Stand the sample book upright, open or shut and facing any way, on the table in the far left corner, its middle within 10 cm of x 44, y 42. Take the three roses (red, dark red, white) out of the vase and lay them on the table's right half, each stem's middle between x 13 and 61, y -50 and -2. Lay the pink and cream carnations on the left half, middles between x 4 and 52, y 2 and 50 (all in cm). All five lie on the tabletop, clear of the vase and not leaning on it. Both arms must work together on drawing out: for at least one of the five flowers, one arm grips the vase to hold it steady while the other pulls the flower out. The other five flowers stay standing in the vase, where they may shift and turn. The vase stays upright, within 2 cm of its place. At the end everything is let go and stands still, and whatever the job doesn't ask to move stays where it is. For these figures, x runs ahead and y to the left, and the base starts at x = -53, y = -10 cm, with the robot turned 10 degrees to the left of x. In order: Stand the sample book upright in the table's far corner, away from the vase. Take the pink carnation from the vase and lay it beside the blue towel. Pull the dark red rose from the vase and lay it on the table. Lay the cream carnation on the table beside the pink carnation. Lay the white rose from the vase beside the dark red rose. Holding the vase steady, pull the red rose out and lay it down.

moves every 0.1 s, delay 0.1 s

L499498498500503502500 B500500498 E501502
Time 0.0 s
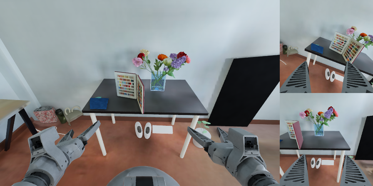C533 R569602335501537593600502498119e546560172 L437598336499533594594467512118e454561172 E500533

L499496497500506503500
L501492496500512505500e463495495
L500488494500516507500e449492495
L503488494499518509500
L503489493499518508500
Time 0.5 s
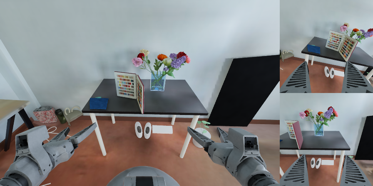C533 R569602335501537593600502498119e546560172 L434595334512534593597477496118e441558170 E500533

L502488494499518507500
L500490494499518507500e452490508
L500490495499518507500e449486511
L499489495498518508500
L499489496498518507500
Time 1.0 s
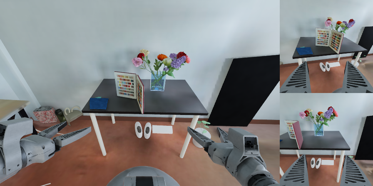C533 R569602335501537593600502498119e546560172 L433589330535540585593490466118e420554174 E500533

L499491497497519506500
L498491498497519506500
L498491499498518506500
L497491501498518506500
L495491502498519506500
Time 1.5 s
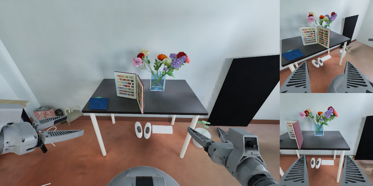C533 R569602335501537593600502498119e546560172 L433585328556548568578497438118e398546186 E500533

L495492503498519506500
L494493504498518506500
L494493505498518506500e471466542
L495493506498519506500e474462545
L498498503497517504500
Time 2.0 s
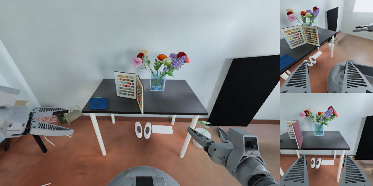C533 R569602335501537593600502498119e546560172 L430581330569557545554501416118e382535205 E500533

L497498504498515504500
L498500502499508503500
L499498503499507502460e495478520
L497499502499509502460e495469526
L499503500498511502460
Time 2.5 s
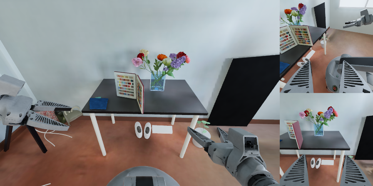C533 R569602335501538593600502498119e546560172 L428579332573561530537502407086e376523220 E500533

L500503499497510502476
L501504499497508501485
L502511495496506500500
L501510494496503500500
L502506495497501500500
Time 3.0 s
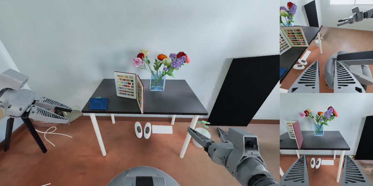C533 R569602335501538593600502498119e546560172 L428579333574564519524501403049e376509232 E500533

L502502497
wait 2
B505500497
B510501493
B515502491
B519502488
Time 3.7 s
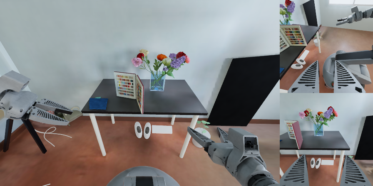C533 R569602335501538593600502498119e546560173 L428580333575564517523500403049e376508234 E500533

B520502488
B521503488
B521503488
B521503488
B521503488
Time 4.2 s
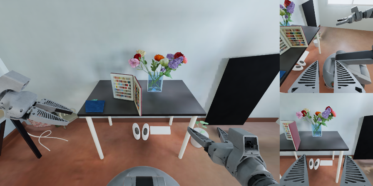C533 R572603333499538593600502500119e552561170 L431581328574564519525500403049e381509229 E500533

B521503488
B521503488
B521503488
B521504488
B521504488
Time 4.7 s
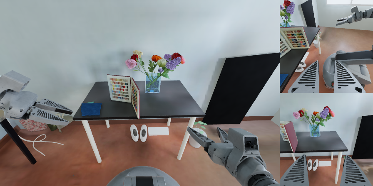C532 R572604340501538593600502498119e549562177 L431582337575564517523500403049e379510238 E500533

B521504488
B521503487
B520503488
B520503488
B520503488
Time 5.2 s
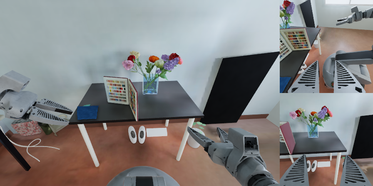C533 R570603334501538593600502498119e547562172 L429581331575564517523500403049e377509233 E500533

B521503488
B521503487
B521503487
B521503488
B521503488
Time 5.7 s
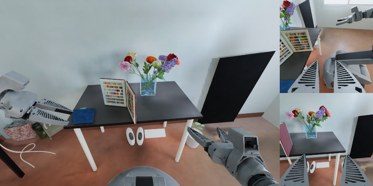C533 R571605337501538593600502498119e548563174 L429583334575564518523500403049e377511235 E500533

B521503488
B521503488
B521503488
B521503488
B521503488
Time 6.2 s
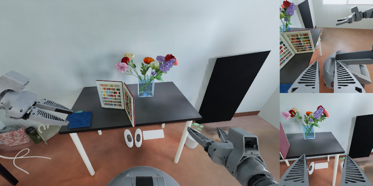C532 R571602338499538593600502500119e551561175 L430580332574564519525500403049e380508232 E500533

B521502488
B521502488
B521502488
B521502487
B521502488
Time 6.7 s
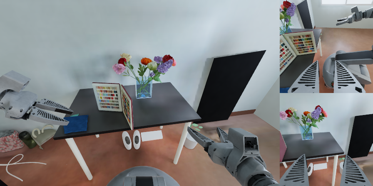C533 R571604337501538593600502498119e549562174 L430582334575564518523500403049e378510235 E500533

B521501488
B521501488
B521501488
B521501487
B521501488
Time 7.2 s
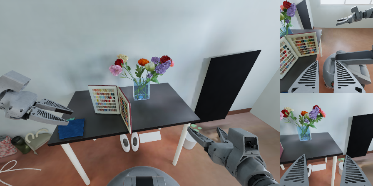C533 R570604336501538593600502498119e548562173 L429582333575564518523499403049e377510234 E500533

B521501488
B521501488
B521501488
B521502487
B521502488
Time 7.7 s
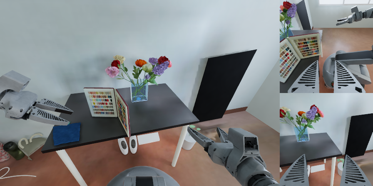C533 R566605335501538593600502498119e543564173 L425583332575564517523499403049e372511234 E500533

B521502488
B521501488
B521501488
B521501488
B521501488
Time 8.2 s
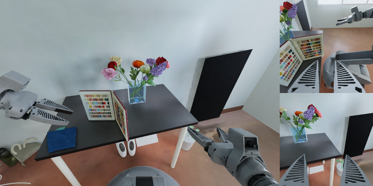C533 R571604337500538593600502499119e550563175 L430582333574564518524499403049e379510234 E500533

B522501488
B522501487
B522501487
B521502488
B521502488
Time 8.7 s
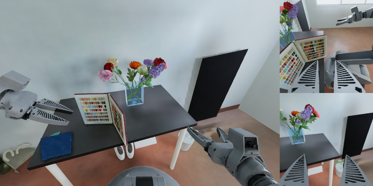C532 R571603337502538593600502498119e547562175 L430581335575564517523499403049e377509237 E500533

B521502488
B521501488
B521501488
B521501488
B521501488
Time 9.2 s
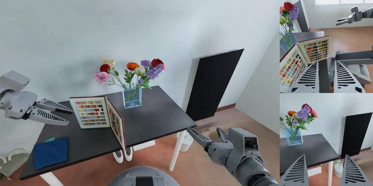C533 R569604336501538593600502498119e547562173 L428582333575564518523499403049e376510234 E500533

B521502488
B522502488
B522502487
B522502487
B521501488
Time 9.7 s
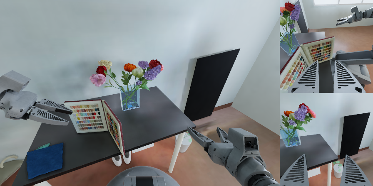C532 R575603338500538593600502499119e554562175 L434581334574564518524499403049e383509235 E500533

B521501488
B521501488
B521501488
B521502487
B521502488
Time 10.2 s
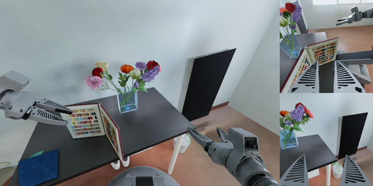C533 R573602336501538593600502498119e549561174 L432580334575564517523499403049e379508236 E500533

B521502488
B522502488
B522501488
B522501487
B522501487
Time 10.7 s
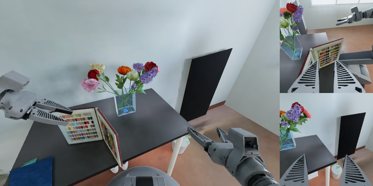C532 R569603332502538593600502497119e544562169 L427581330575564517522499403049e374509232 E500533

B521502488
B521502488
B521502488
B521502488
B521501488
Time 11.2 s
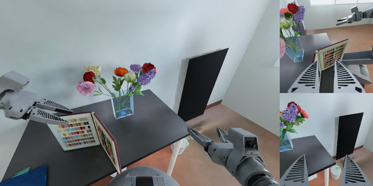C532 R572603337501538593600502498119e549562174 L431581334575564517523499403049e379509235 E500533

B521501488
B521501488
B521502488
B522502488
B517502491
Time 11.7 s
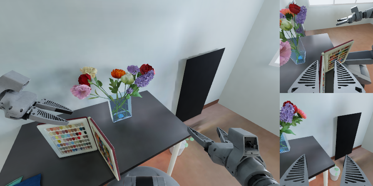C533 R574605333501538593600502498119e550563171 L432583331575564517523499403049e380511232 E500533

B512501495
B507500497
hold
hold
hold
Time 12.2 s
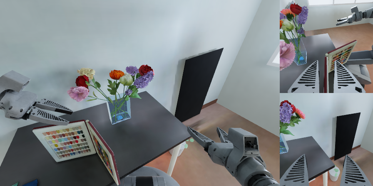C532 R573599335502538593600502497119e549558172 L431577333575564517523499403049e379506235 E500533

hold
L499507501
L499515501
L502525503
L505530504
L511529504e499516506
L514524505e499518504
